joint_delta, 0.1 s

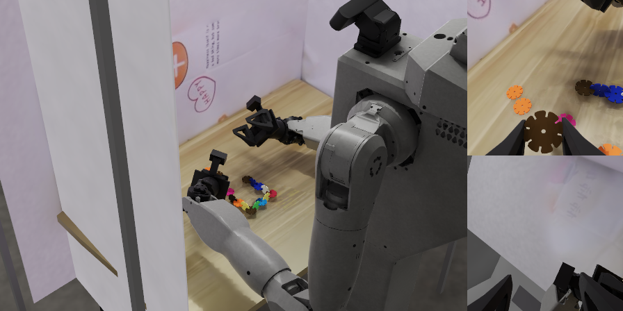R joints -2 -26 24 93 -84 -34 53, 497 -36 214, 23 85 48, 51 31 -80, 59. L joints -7 16 -7 -105 -11 11 59, 500 69 91, 39 -82 -41, -92 -36 -15, 31. Camera -574 1246 1542, 50 -57 -65, -76 -65 0

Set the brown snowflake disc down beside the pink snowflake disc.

R501497503504499499492501 L514504476506454585492496
